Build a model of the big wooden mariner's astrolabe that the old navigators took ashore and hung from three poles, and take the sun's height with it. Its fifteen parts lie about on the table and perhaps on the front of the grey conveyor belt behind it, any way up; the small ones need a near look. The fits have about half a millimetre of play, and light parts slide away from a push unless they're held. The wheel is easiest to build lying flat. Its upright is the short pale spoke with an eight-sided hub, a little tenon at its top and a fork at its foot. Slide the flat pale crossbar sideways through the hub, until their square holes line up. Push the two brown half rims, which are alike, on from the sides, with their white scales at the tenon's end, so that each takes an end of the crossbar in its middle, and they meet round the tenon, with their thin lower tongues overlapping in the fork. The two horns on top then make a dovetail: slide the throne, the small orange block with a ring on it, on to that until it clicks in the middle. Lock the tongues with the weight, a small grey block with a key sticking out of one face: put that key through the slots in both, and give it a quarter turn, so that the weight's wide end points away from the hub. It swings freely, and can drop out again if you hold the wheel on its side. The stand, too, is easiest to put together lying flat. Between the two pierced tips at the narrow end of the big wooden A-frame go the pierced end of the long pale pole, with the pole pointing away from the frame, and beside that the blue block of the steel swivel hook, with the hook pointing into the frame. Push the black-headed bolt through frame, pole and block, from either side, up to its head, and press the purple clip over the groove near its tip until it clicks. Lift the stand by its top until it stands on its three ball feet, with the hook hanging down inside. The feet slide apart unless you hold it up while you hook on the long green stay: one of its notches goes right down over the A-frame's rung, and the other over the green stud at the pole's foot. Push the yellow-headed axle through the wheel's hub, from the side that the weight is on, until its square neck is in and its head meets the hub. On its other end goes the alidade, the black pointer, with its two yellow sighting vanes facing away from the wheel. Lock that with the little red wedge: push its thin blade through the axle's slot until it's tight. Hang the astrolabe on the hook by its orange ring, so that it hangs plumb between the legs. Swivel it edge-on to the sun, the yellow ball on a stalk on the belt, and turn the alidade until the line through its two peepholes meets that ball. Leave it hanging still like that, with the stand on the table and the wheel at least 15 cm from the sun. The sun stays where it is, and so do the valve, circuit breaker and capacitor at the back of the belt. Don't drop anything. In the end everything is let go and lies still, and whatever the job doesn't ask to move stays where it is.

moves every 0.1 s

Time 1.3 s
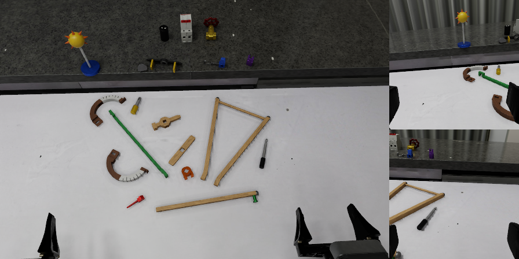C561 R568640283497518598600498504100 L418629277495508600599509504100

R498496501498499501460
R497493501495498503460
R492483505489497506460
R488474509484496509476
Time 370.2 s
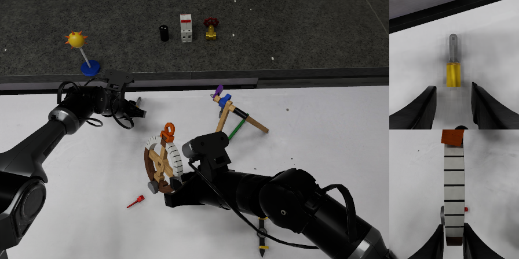C561 R491626294434567534574552542014 L452668363515587547596499471032

L504518508
L503514507
L502512506
L502511506
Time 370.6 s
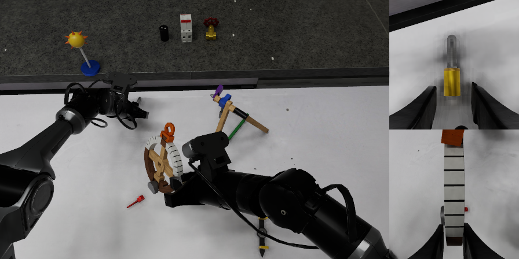C561 R491626294434567534574552542014 L452672365515587547596499470032

L501511506
L501510505
L501509505
L501508504
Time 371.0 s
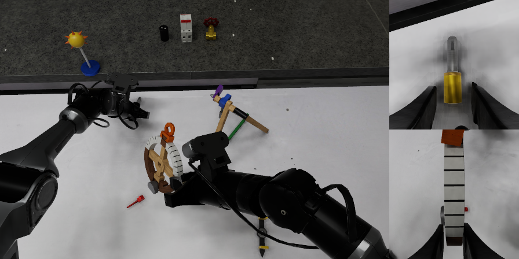C561 R491626294434567534574552542014 L453674366515587547596499471032

L501507503
L501505502
L501504502
L501503502
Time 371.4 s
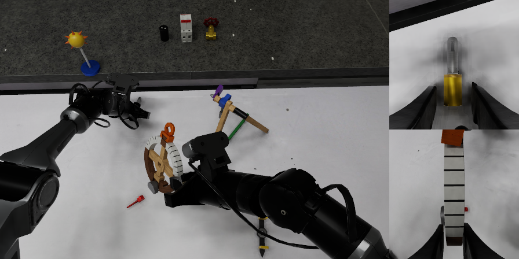C561 R491626294434567534574552542014 L453675367515587547596499471032

L500503501
L500503501
L500503500500500500468
L501502501500500500468
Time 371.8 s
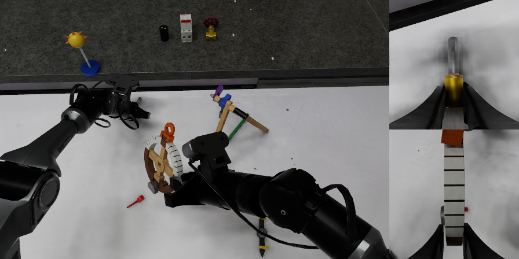C561 R491626294434567534574552542014 L453675367515587547596499471016

L500501500500500500484
L500501500500500500486
L500501500500500500486
L500501499500500500486
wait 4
R500502499502498498490 L499494499
R500503498503497497490 L499486499
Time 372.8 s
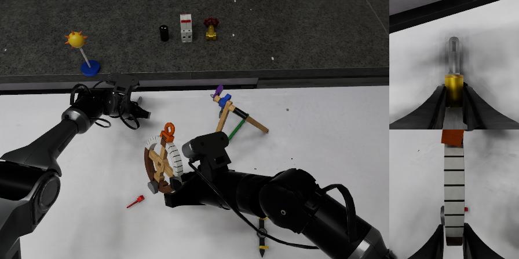C561 R491626294434567534574552542014 L453675367515587547596499471015

R500507495507492493490 L497475495
R501511492510488489490 L495465492
R501512490511486488490 L493459484500499499490
R502513490510486489490 L491460476
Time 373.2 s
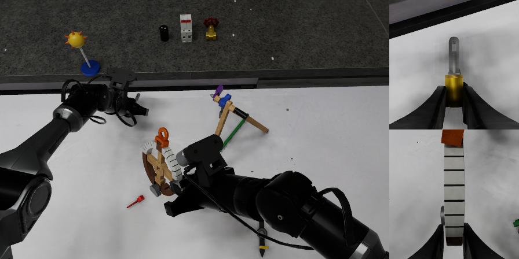C561 R491628293436569533573541555014 L453666364516587547595499470015

R502514491509487489490 L488465470499499498490
R503515490509488489490 L487469467498499498490
R504516490508488489490 L487472465497498497490
R504516490508488489490 L488473464497499497490
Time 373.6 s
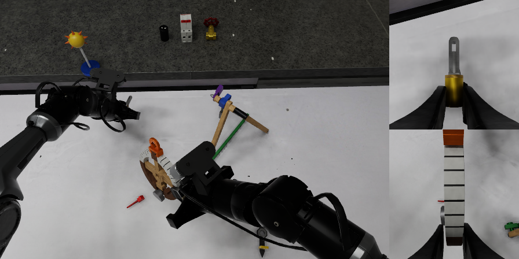C561 R491630291438571532568529567014 L450655353518587547596496472015

R503512492506491492490 L491483475498500498490
R504512492506491491490 L492486473497500498490
R504513492507490491490 L492488468497500497490
R505514491508488490490 L492486461496500497490
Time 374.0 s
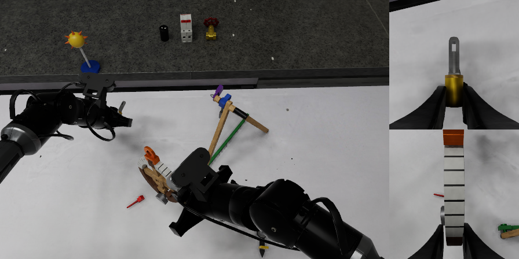C561 R492632290440573531563519576014 L448648343520587546596492472015

R504513493506491492490 L494491472497500497490
R504511494505492492490 L495493471496500497490
R504511494505492492490 L495495466496500497490
R504511493506491492490 L494495458495500496490
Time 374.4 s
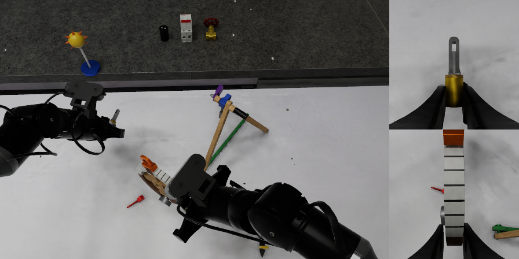C561 R492633289441575531556510582014 L447643333523586545596489473015

R504511494504493493490 L496499470495500497490
R504510494503495494490 L497501469495500497490
R504510495502496495490 L497503465495501497490
R504510495502495495490 L497503457494501496490
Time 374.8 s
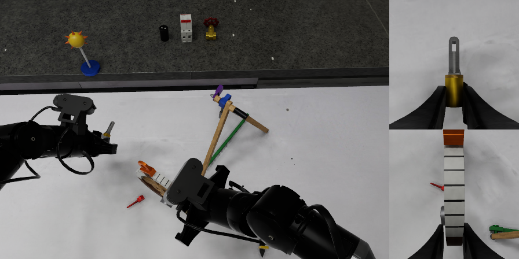C561 R493634288442575531553506585014 L446640322526586545595486473015

R503509496502496495490 L499505469494501496490
R503508496501497496490 L500508469494501496490
R503508496500498497490 L501510464493501495490
R503508496500499497490 L501511456492501495490
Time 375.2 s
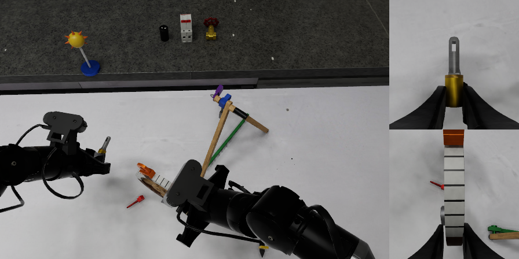C561 R493634288442576531551504586014 L446638310530585544594481472015

R503508496500499497490 L502511468493501496490
R502506497 L503513468493501495490
R501504498 L505515464492502494490
R501502499 L506516457491502493490
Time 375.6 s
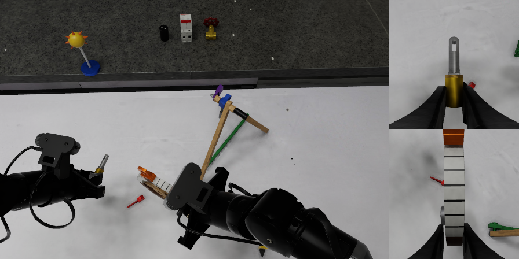C561 R493636287444577530550503586014 L447638299534584543593477471015

L505515469491502495490
L507516469491502494490
L510518465491503493490
L512520457490503491490
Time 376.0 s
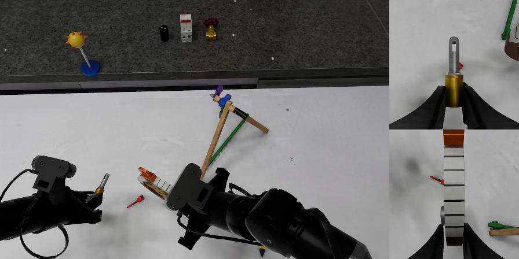C561 R493636287444577530550503586014 L448640288540582541591471470015

L511518468490503493490
L515517469489504491490
L519517465489505489490
L523518459488506487490
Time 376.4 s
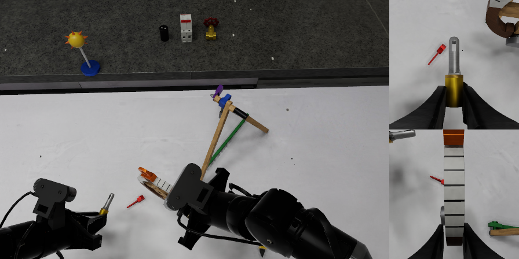C561 R493636287444577530550503586014 L452643278548579538587463467015

L531513461486508483490
L538507466485510480490
L532504476487509484490
L534497488487509485490
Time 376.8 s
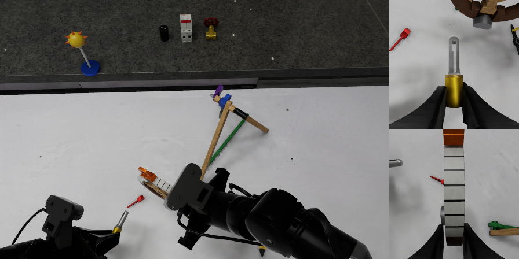C561 R493636287444577530550503586014 L460643271561572532578450463015

L535494496487509485490
L535491500487509485490
L527495499488507488490
L524497501488506491490
